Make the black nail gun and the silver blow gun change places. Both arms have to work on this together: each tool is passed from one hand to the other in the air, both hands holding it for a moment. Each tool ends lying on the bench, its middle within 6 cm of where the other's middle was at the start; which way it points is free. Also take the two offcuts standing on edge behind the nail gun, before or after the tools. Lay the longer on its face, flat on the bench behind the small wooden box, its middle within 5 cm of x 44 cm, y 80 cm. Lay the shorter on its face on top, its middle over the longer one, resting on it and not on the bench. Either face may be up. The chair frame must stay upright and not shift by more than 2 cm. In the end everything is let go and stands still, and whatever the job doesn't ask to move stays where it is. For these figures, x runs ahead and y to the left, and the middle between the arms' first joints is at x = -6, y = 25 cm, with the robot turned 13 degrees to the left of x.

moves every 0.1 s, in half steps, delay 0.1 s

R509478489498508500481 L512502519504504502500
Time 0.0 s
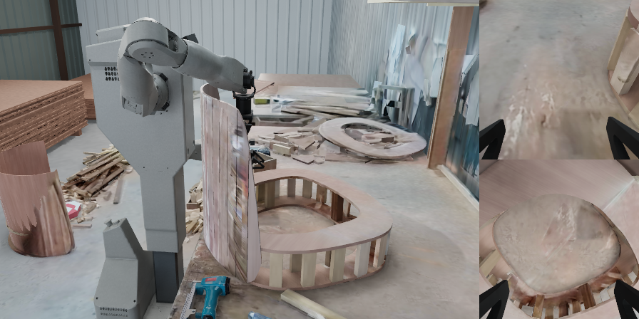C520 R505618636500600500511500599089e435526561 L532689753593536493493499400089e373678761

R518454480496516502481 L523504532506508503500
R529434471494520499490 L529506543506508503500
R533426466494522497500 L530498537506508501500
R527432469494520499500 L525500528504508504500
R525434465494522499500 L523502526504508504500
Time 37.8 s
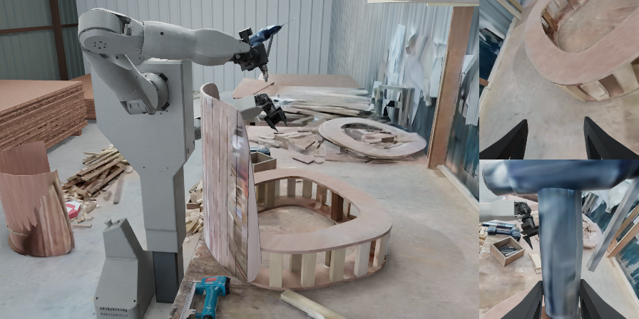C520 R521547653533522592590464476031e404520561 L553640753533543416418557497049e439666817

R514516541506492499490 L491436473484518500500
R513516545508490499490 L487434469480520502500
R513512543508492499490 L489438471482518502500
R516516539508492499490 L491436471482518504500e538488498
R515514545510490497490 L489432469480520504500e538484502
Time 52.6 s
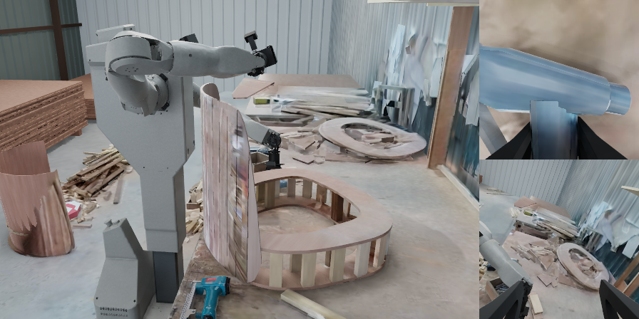C520 R525546669521500598591463480064e425536553 L545716754499594466403508523035e459639834

R490514503 L502500500502500498511
R492512503
R492512501 L502502504
R492512501 L500502504
R490512503 L500502504
R490514503
R492512503
R492512503
R492512503
R492512501
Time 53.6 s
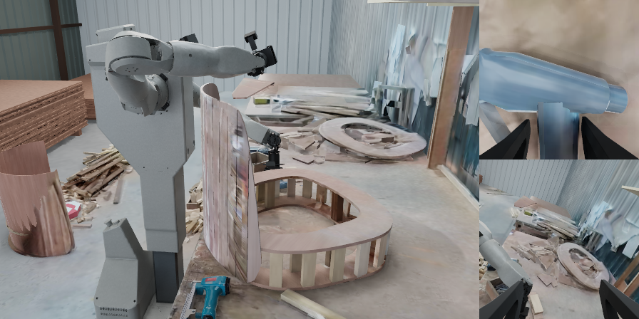C520 R525546669521500598591463481064e425536553 L545716753500594467403509524045e459638835

R492512501
R490512503
R490512503
R492512503
R492512501
R492512501
R490512503
R490512503
R492512503
R492512501
R492512501
R490512503
R490512503
R492512503
R492512501
R490512503
R490512503
R492512503
R492512501
R492512501
R492512503 L501472510
R490512503 L500444520
R490512503 L488424541498492504533
R492512501 L477422565499484506533
R492512501 L467438572501480508520
R492512503 L457458567503478508500
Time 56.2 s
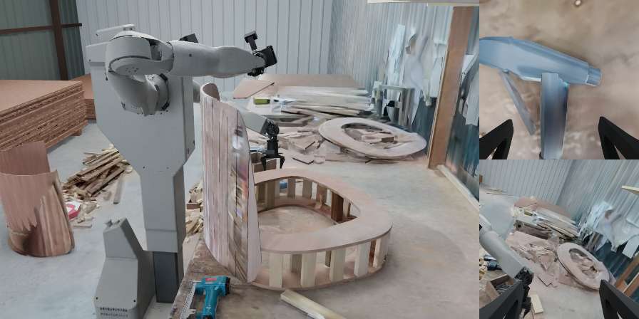C520 R525546669521500598591463481064e425536553 L543701760501594465402507517076e455630841

R490512503 L456472563501476508500
R490512503 L456472559499476508500
R492512501 L461476566499474508500
R492512503 L463476572501472506500
R492512503 L466482576501470506500
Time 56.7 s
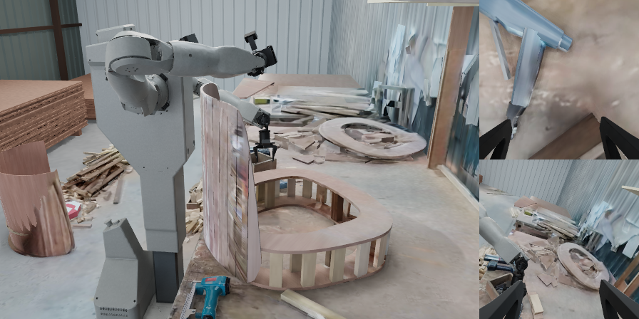C520 R525546669521500598591463481064e425536553 L533692776504593463400502492077e444612853

R492512503 L464486576501468506500
R492514501 L468490580501466506500
R490512501 L468492580503466506500
R494510501 L474492581502464504500
R494510501 L474492579500464504500
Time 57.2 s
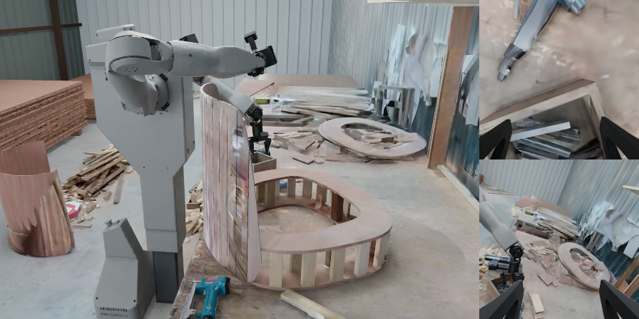C520 R524546669520500598591463481064e425536553 L528689793513593465407499462077e435590859

R494508501 L474498579500464504500
R494508501 L478496579502462502500
R494508503 L484494576502462502500e488420497
R494508503 L484494576500462502500e489428495
R494508501 L482500580502460504500
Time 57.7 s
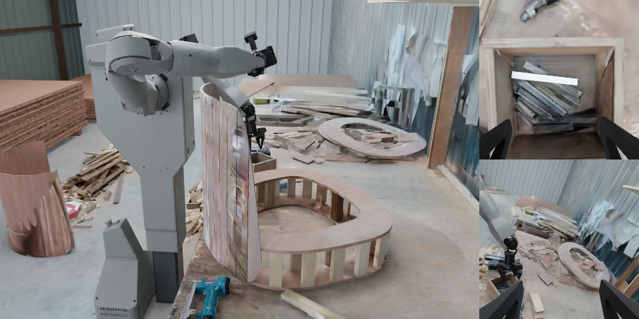C520 R524547669520500598591463481064e425536553 L523689810522593470424497435077e431572860

R494508501 L480500580503458506500
R494508501 L492492577502460504500
R494508503 L496488575502460502500
R494508503 L500486572504460504500
R496506502 L500484572507460505500
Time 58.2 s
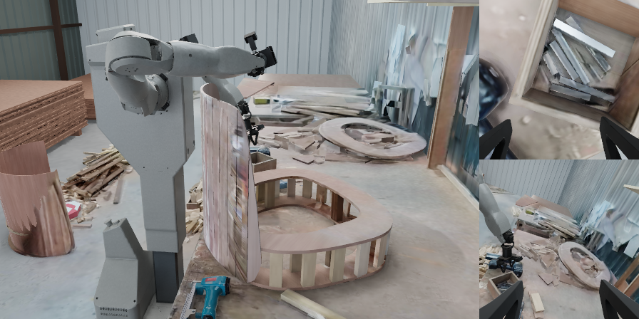C520 R524547668520501598591463482064e425536553 L517689829526595480453495412077e428562859

R496504500 L501484570505460506500
R496504500 L499486568505462508500
R496504500 L503490544504478504500
R496504500 L504488536502480504500
R496504500 L502490538502476504500
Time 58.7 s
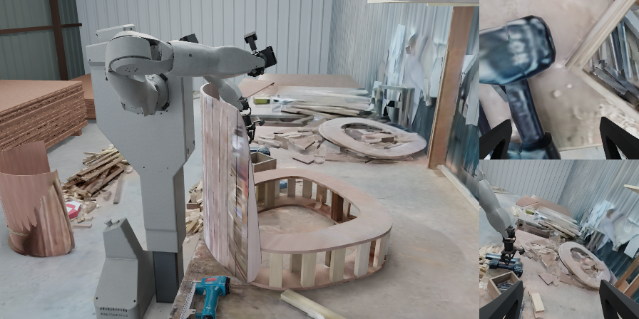C520 R524547669520501598591463482064e425536553 L518687843525596492478498402077e426559858

R498504500 L500490538502476504500
L503492528502486502500
L503492524502488502500
L502492522502488502500
L502492520500488502500
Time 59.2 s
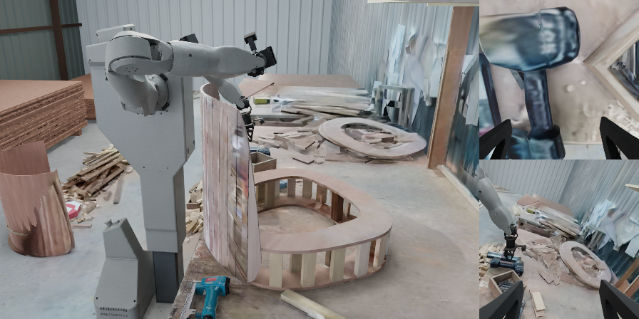C520 R524547668519502598591463482064e425536553 L517686849522597497492499400077e426558858

L502492518500490500500
L502494518502490500500
L502494518502490500500
L502494518500490502500
L501496514500492502500
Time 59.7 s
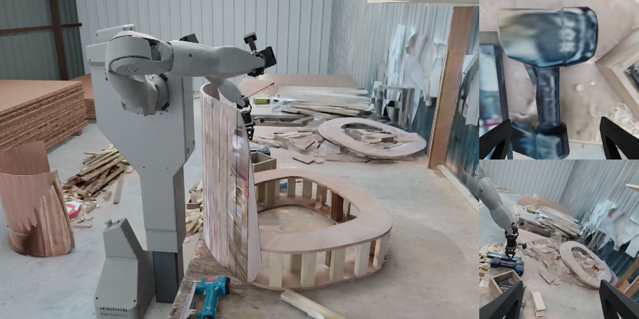C520 R524547669519502598591463483064e425536553 L516686852521598500500500400077e426558858

L503496508
L504496500
L504496500
L506496499
L504496498
L504498498
L504498500
L504496500
L504496500
L504496500
L504498498
L504496498
L504496500
L504496500
L504498498
L504498500
L504496500
L506496499
L506496497
L504498498
hold
L504496500
L504496500
L504496500
hold
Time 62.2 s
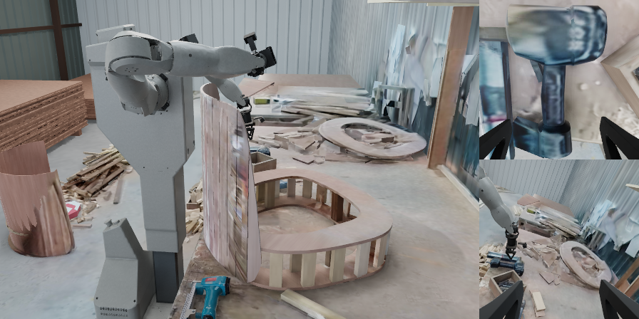C520 R524547669519502598591463483064e425536553 L516685854520598501502500400077e426558858

hold
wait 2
L501524506500502498500
L501546512
L501562514500504500500
L498572504
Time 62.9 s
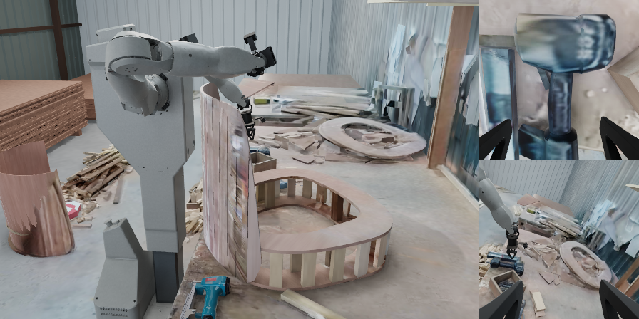C520 R524547669519502598591463483064e425536553 L519689858523597502502501400077e427563859

L500572504498504500500
L502572504
L504568504
L504566500
L506556497
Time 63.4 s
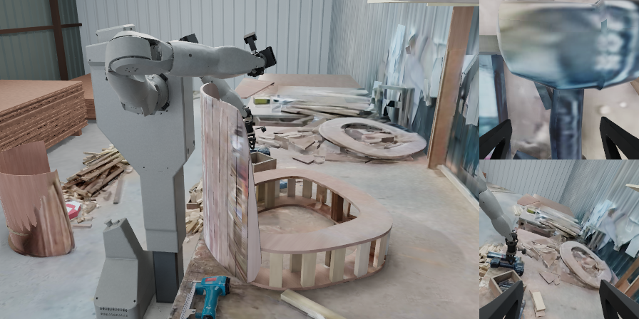C520 R524547669519502598591463483064e425536553 L520705859522597500500500400077e429575860

L506546497
L504540498
L506536497
L504524500500502500460
L500512498500502500460
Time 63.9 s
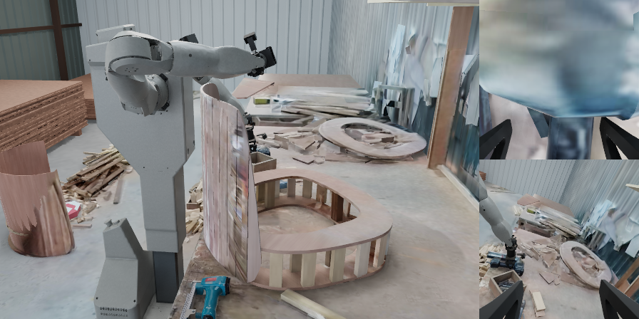C520 R524547669519502598591463483064e425536553 L521714859522597500500500400064e431584860

L498504498500502500460
L496502500502502500460
L496502502502502502460
L496502504502502502460
L498502504
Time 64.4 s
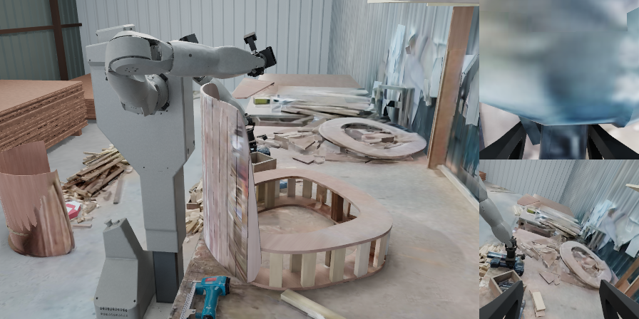C520 R524547669519502598591463483064e425536553 L521714857522597498500498400051e431585860

hold
L505490508504502498490
L514478517504502496490
L523468524505500493490
L527458529507500493490
L523442532507500493490
L527420531507500493490
L530394533507500491490
L534378535507500491490
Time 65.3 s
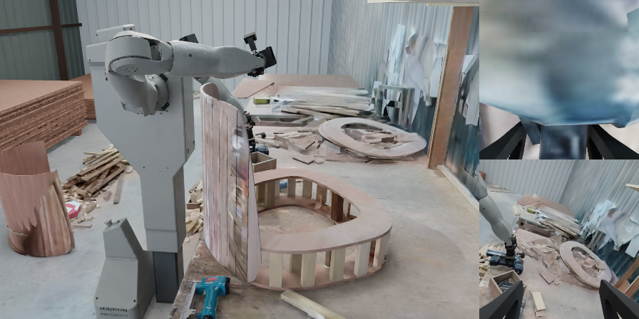C520 R524547669519502598591463483064e425536553 L519708859520598499500499400051e430579860

L538378532505500489490
L537388530505500489490
L533422525507502489490
L528452517505502491490e502468496
L526468513503500494490
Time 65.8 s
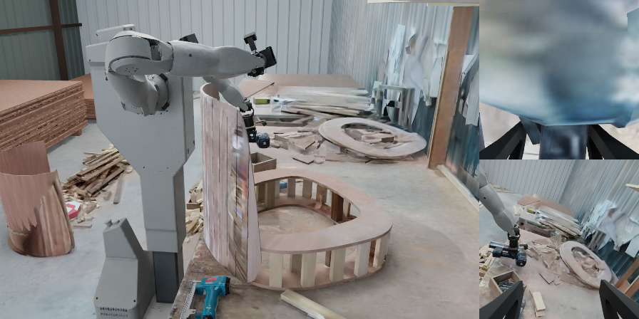C520 R524547669519502598591463483064e425536553 L521693863522598500499500400051e428567860

L523474512503500494490
L522472516505500493490
L526470517507500491490
L526470517505502491490
L526468517505502491490
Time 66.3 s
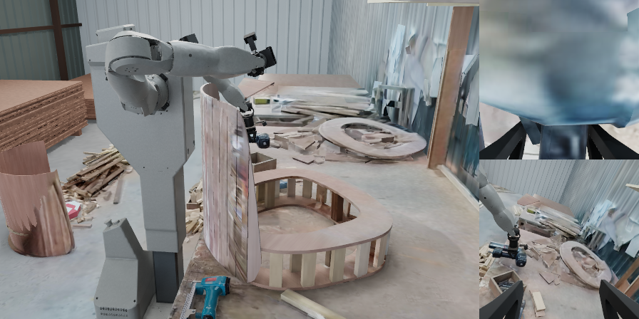C520 R524547669519502598591463483064e425536553 L520693861521598499500499400051e429567860

L526470517505500493490
L526470519507500493490
L526470519507500493490
L528468517505500491490
L528468515505500491490
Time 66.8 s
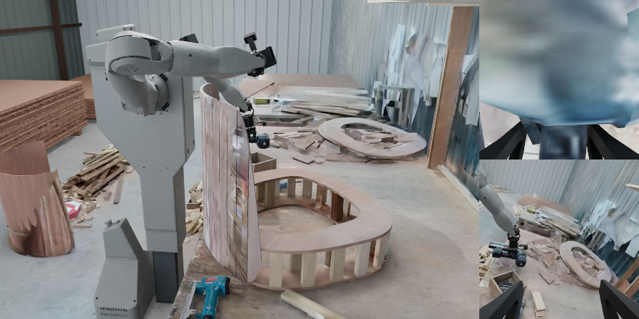C520 R524547669519502598591463483064e425536553 L520694862521598499500499400051e428565859

L530450495499506486490
L531432473494512479490
L533408450487518471490
L538390442487520467490
L539384436484520463490
L538384436484520461490
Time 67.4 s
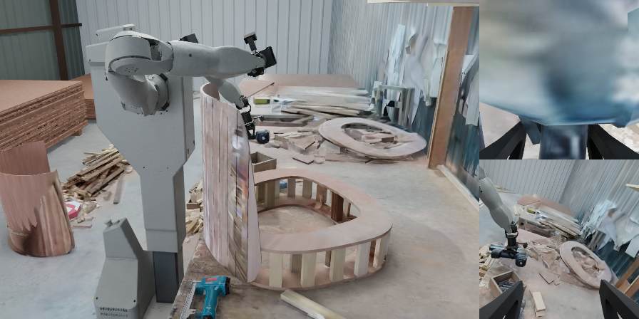C520 R524547669519502598591463483064e425536553 L521681846535592482486486402051e424555858

L533388434482522462490
L531392430482522462490
L535392428480520462490
L534390426480520460490
L534390424479522458490
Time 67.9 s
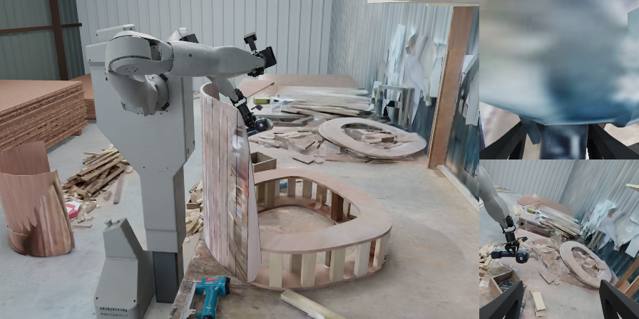C520 R524547669519502598591463483064e425536553 L522665830549578462468475409051e418547855

L530390424478522458490
L530392422476522460490
L530394420476520460490
L530394420478520458490
L528392419475522456490
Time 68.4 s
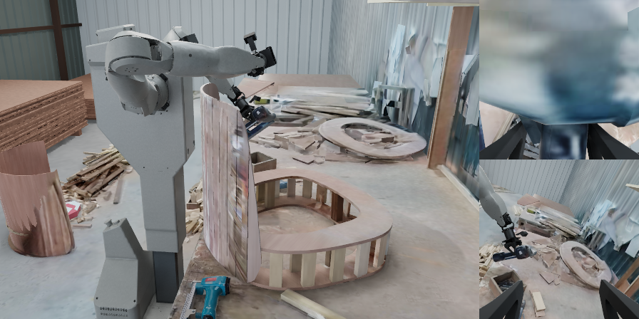C520 R524547669519502598591463483064e425536553 L524647810557554438445470422051e412546855

L525392417475524456490
L525394415476524458490
L525396415476522458490
L525394413473524457490
L522388407473526455490
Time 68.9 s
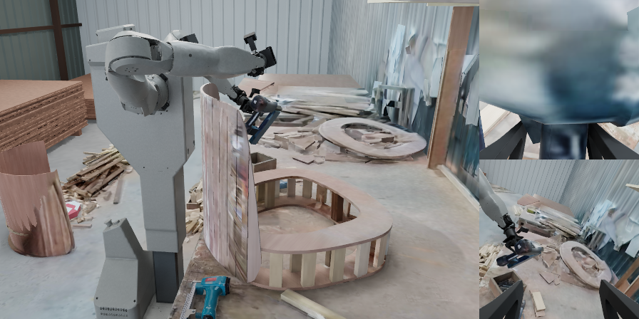C520 R524547669519502598591463483064e425536553 L527632793555528421426472439051e412553857

L523388409473526455490
L521388411473524457490
L521388411473524457490
L516386408475524456490
L514382404475526454490
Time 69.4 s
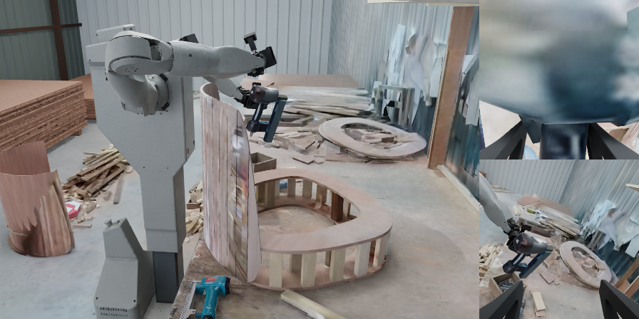C520 R524547669519502598591463483064e425536553 L530617773541501409410484459051e419566860

L512378402473526455490
L510376402473524455490
L510372402473522457490
L506372405476522458490
L504398439481514470490
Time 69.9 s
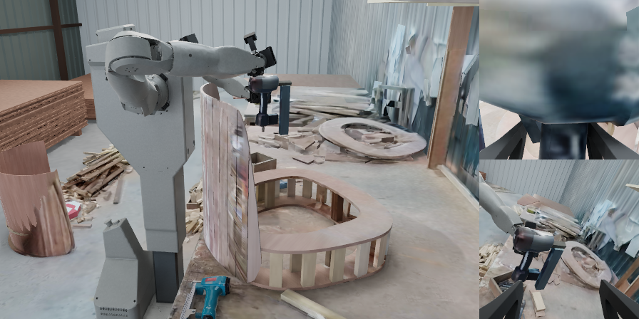C520 R524547669519502598591463483064e425536553 L532599750519481404402505480051e432582860

L502398439481512472490
L501392434483512472490
L503398447483508474490
L494380438479508472490
L489380433483510472490
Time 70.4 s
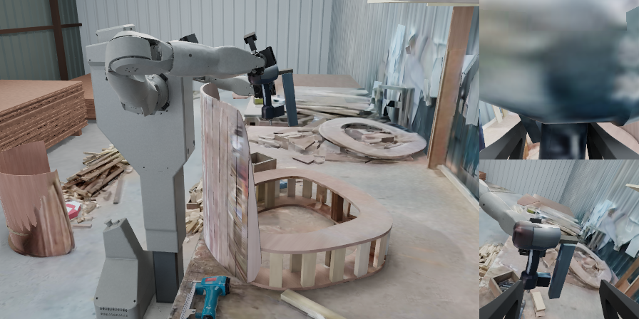C520 R524547669519502598591463483064e425536553 L531586735506474404402517490051e446596856

L497396450484506478490
L488380443479508476490
L485378437483506476490
L493390454484502480490e559540466
L483374450480506480490e570542456
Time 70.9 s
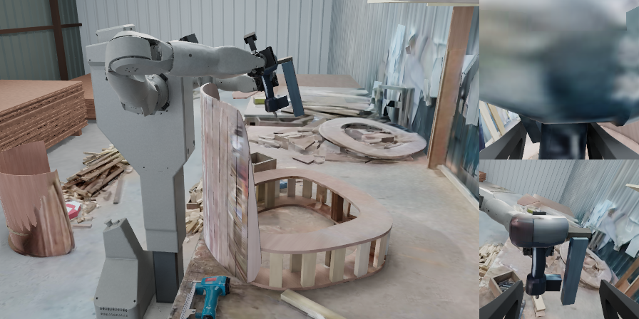C520 R524547669519502598591463483064e425536553 L531571719497472404404529495051e459605850

L480378440484506482490
L487406455488502485490
L481384452484504484490
L478368444484504482490
L481352430484502484490
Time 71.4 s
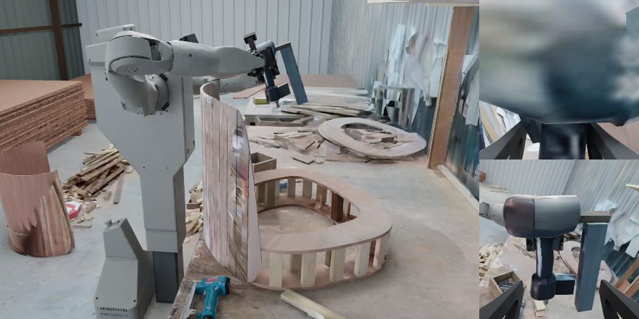C520 R524547669519502598591463483064e425536553 L530558705492474404406535498051e475612839

L470346429482504484490e604504415
L466364443484504486490e585496425
L475380456485502488490
L484410482485500492490
L488432503485498492490
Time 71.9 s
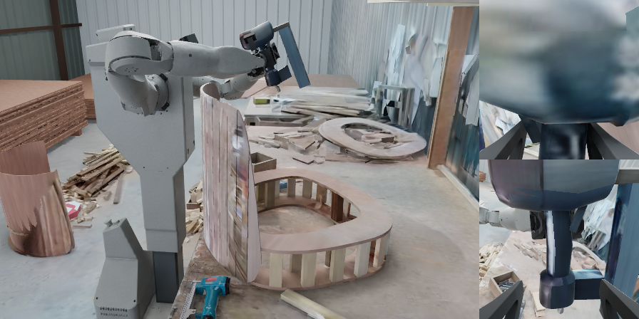C520 R524547669519502598591463483064e425536553 L526541689487472405408538501051e491613825

L495448515485498494490
L498452516485496494490
L498452516485498494490
L494452515487498493490
L492452515487498493490
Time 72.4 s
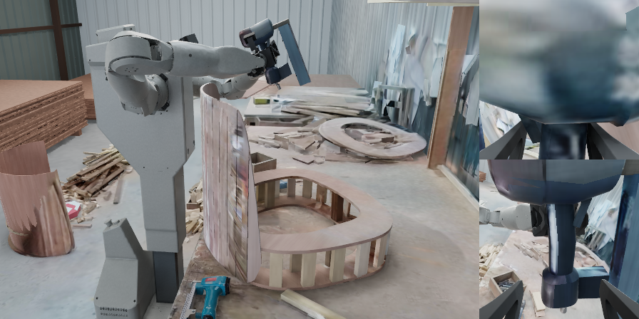C520 R524547669519502598591463483064e425536553 L526539689488472405408539500051e492612824

L494452515485498494490
L494450515485498492490
L494450515485498492490
R510502521502498500500 L490448501485500492490
R522504542504496500500 L491446487485500494490
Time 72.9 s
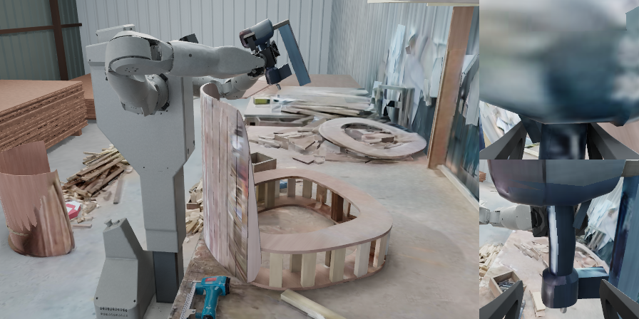C520 R524547669519501598591462483064e427535554 L526540689488473405408539500051e493612823

R526508556 L489444475485500494490
R526514556500498502500 L487442471485498492490
R515508533 L487442487485498492490
R511502527 L489440491485500492490
R509498527 L491442487485500492490
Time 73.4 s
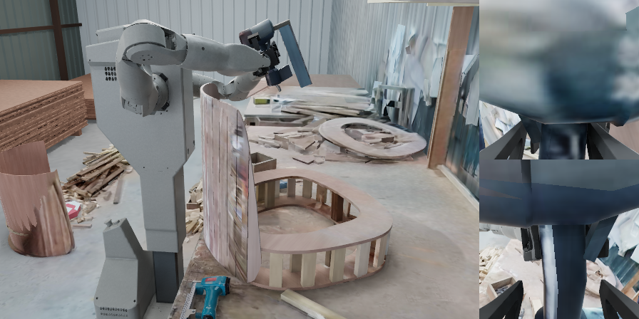C520 R527548680516500599592463485064e435528560 L526539681488473405408539500051e497613818

R510502517502500500460 L491442493485498492490
R503502510500500500460 L488444503485500494490e512500483
R502502502500500500460 L492444515483498494490e507500491
R498500502500498500461 L492446517483498494490
R498500500500498500461 L492446517483498494490
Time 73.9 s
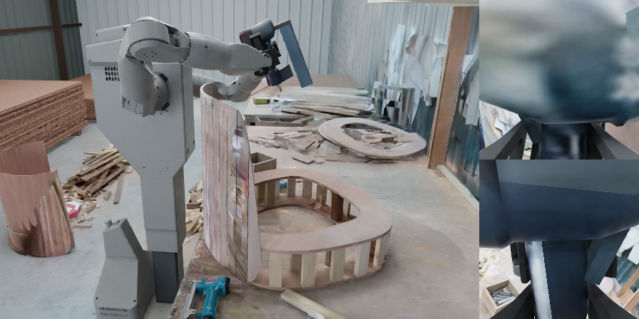C520 R529548682518499598591463483040e437527561 L526539678488473404408539500051e500614815

R498502500500500500461 L494444517483498494490
L494444517483498494490
L494444517483498494490
R500490502502500498490 L494454515485500494490
R502480500504500496490 L495462513487500495490
R502480500506500495490 L493468509489500495490
R504478498506502495490 L493474507494500497490
R504474500506502495490 L497480506494500497490
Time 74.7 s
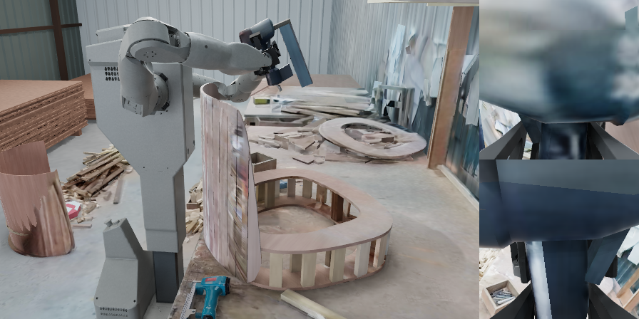C520 R529547683518499598591462483040e437527561 L526539678488472405408539500051e500614815

R504472500508502495490 L496484504496500496490
R506470497508502495490 L496488502
R508466497510504495490 L496492500498502498490
R508462497509504493490 L496496500
R508462497509504493490 L494496501
R508464497509502493490 L496494500
R508464497510502495490 L498494500
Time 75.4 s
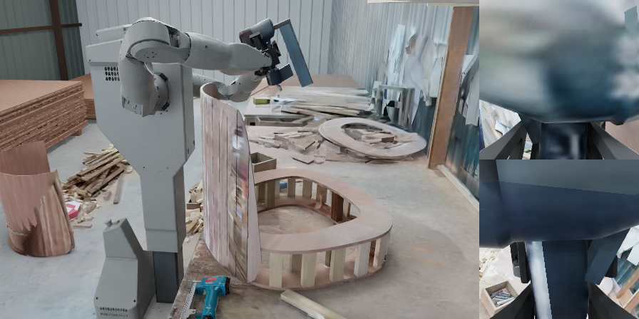C520 R529547683518498598591462483040e437527561 L526539678488472405408539500051e500613815

R506464497510504495490 L496494500
R506464497509504493490 L496494500
R506464497509504493490 L496494500
R506462497509502493490 L498494500
R506462497509502493490 L498494500
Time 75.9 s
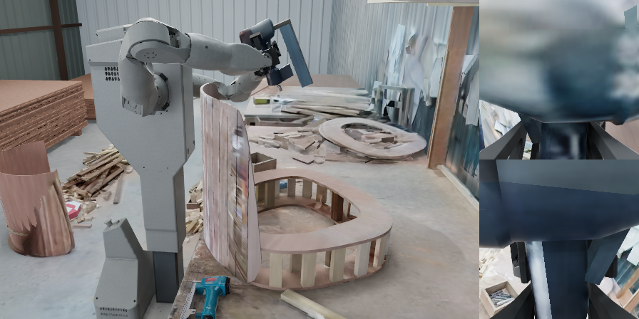C520 R529547683518498598591462483040e437527561 L526539678487472405408539501051e500613815

R506464497510502495490 L498494500498500500525
R506464497510502495490 L498494500498500500525
R506464497509502493490 L498496500500500500523
R510458495509504491490 L494508499504502500505
R512458495509506493490 L494508497
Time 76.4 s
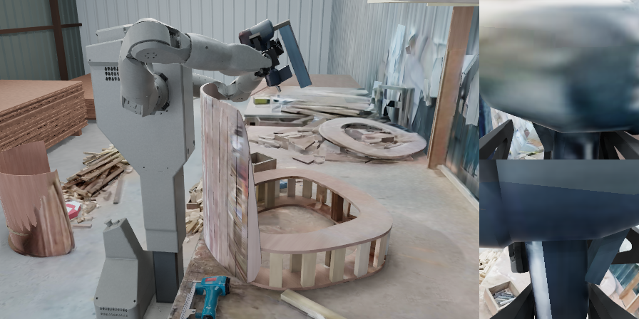C520 R529548683516499599591463484040e436527561 L527537678489470405408540498075e499613816

R512458495509506493490 L494508497
R512458495509506493490 L494508497
R511450475500510496490 L495520515
R513444454490514501490 L497534530506502499500
R514434440482518502490 L500548540508502501500
R518418438482524500490 L508558541510500501500
R514408438479524496490 L509568531512498503500
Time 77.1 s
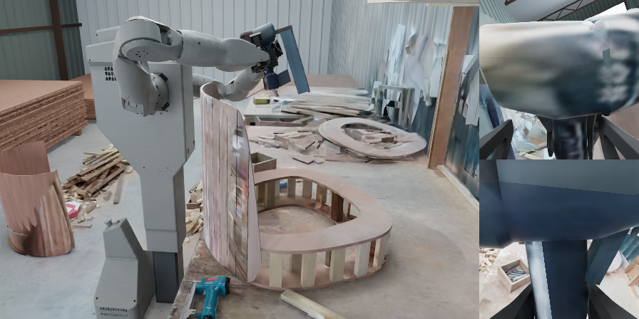C520 R529551674524521595594471483040e428525560 L526540685486472405409542500075e495614821

R500404446479518494490 L513576527515498505500
R492406447477516494490 L515584527517498504500
R496412442477518496490 L515584527516498502500e461520530
R495418436477520496490 L513582525517498504495e463520528
R493418434477520494490 L513584525517498506495
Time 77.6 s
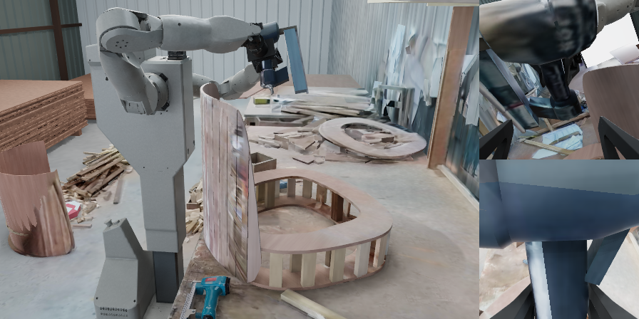C520 R527547658532550580594475478040e414519562 L528552692488479403410543502073e487614829

R487420435479518494490 L511582525517498504500
R485422435481516492490 L511582527516496502500
R485426435485514490490 L511582527519496504500
R485430433487514489490 L509584527519498504500
R485434435487512489490 L509580529519498504500
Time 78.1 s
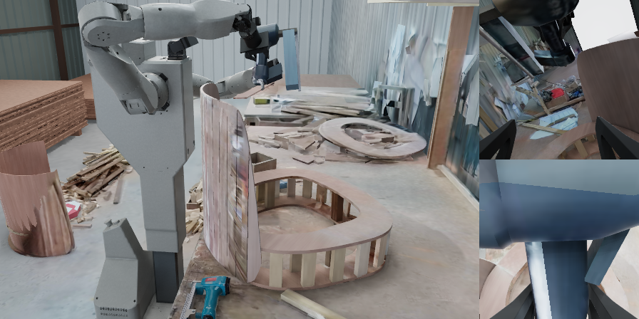C520 R521545640536569563593477472040e402515564 L529565699489488401410543505070e479615835

R483436435489512489490e451508497 L509582529519498504500
R481438436491512489490e451514495 L509584529521496506500e464506522
R479440436493510487490 L509582531519496506500e464506522
R481444434493510487490 L509584531519496506500
R481444434495510486490 L507582531521498504500
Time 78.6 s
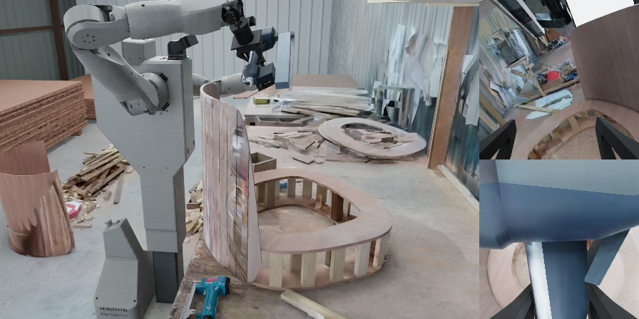C520 R515545623538578550591476467040e391518564 L531579706491499400410542507070e471614841

R479444436495510486490 L508578533521496504500
R479446434494510485490 L505578532521496506500
R479448432494510485490 L506582534521496506500
R479448434494508485490 L506582534521496506500
R479448434494508485490 L506580534521496506500
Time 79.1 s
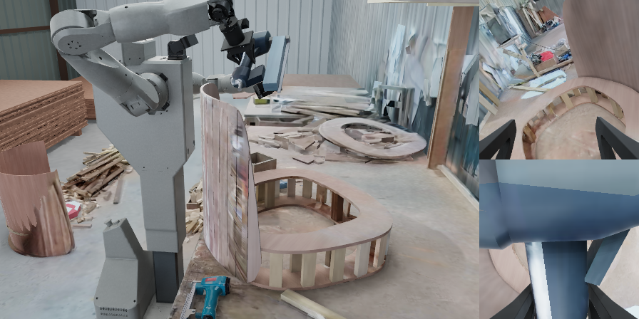C520 R508546608540581542590475463040e382521563 L531590712494510401410542510070e465611845

R479452434496508484490 L506580536521496506500
R477454432494508485490 L504580536521496504500
R479454432494508485490 L504580536521496506500
R477454432494506485490 L504580536521496506500e477502510
R477456432496506484490 L504578536521496506500e479502508
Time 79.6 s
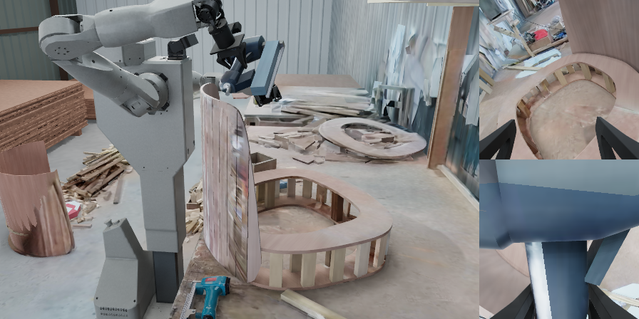C520 R500548590541584536588474460040e372526564 L533605720497524403410541513070e459608849

R479460430496508482490 L504586534523496508500
R479460430494508483490 L502586536523496508500
R477460432494508485490 L504578536521496506500
R477460432496508484490 L502578536523496506500
R479464430496508484490 L502582536523496508500
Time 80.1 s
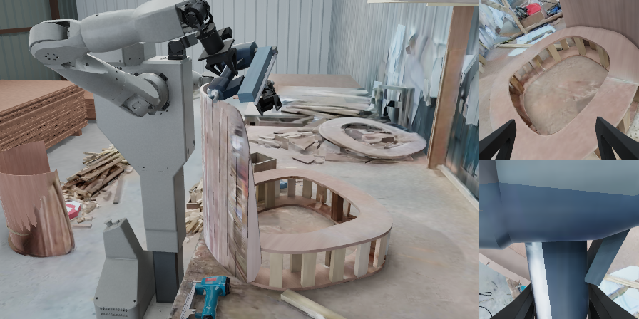C520 R494551576543585531586472457040e365529564 L535617726499536407409539516070e456607851

R479466430494506485490 L502578534523496508500
R481470430494506485490 L504580536523494508500
R481470430496506484490 L502580534523494508500
R481472430496508484490 L500580534521496508500
R483474429496508484490 L500580536523496508500
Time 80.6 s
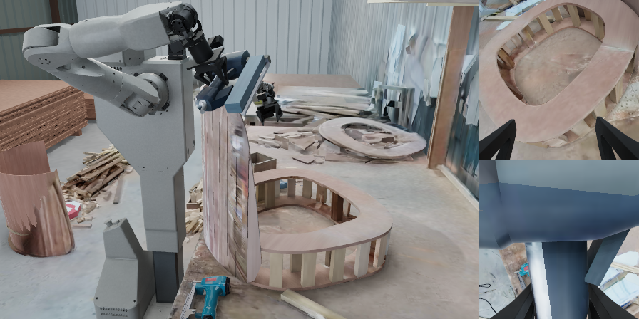C520 R487556558544585527584471455040e359533565 L537632733502551414408535519070e454607852

R483476431496506484490 L500580536523496508500
R485478431497504486490 L500578536523496508500
R485484431497504486490 L500578536523496508500
R489486431497506486490 L500580536523494508500
R491488435497506486490 L498578534521494508500
